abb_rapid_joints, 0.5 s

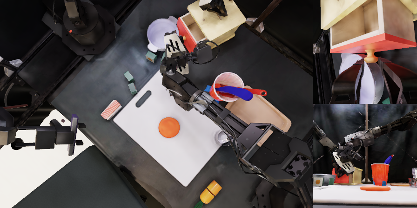R joints -3 51 -30 -61 57 154, 179 161 58, 75 34 -57, -23 -66 -71, 23. L joints 53 9 24 -67 27 88, 349 107 121, 27 -73 -63, 94 35 0, 53. Camera -106 10 705, 8 10 -99, 66 -75 -2
T_ROB_R: MoveAbsJ [-3.1,50.9,-30.0,-61.1,56.5,153.5], vmax, fine, tool0;
T_ROB_R: g_MoveTo 22.8;
T_ROB_L: MoveAbsJ [53.3,9.4,24.2,-67.2,26.7,88.0], vmax, fine, tool0;
T_ROB_L: g_MoveTo 52.8;

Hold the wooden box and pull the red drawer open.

T_ROB_R: MoveAbsJ [-2.4,51.1,-30.0,-61.5,55.7,153.6], vmax, fine, tool0;
T_ROB_R: g_MoveTo 0.0;
T_ROB_L: MoveAbsJ [53.5,10.3,24.8,-66.0,26.8,87.3], vmax, fine, tool0;
